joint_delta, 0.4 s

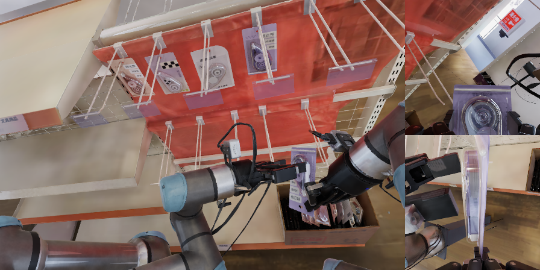R joints 71 -131 117 -59 -64 149, 202 -105 886, -11 50 -86, 11 -85 -51, 3. L joints 24 -112 142 -188 -94 134, 292 -81 921, 30 -88 -38, -55 -48 68, 69. Camera -1 -4 1478, 59 21 -78, 1 -97 -26

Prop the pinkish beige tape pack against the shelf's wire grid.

R500500500500500500498 L495511498489504499501
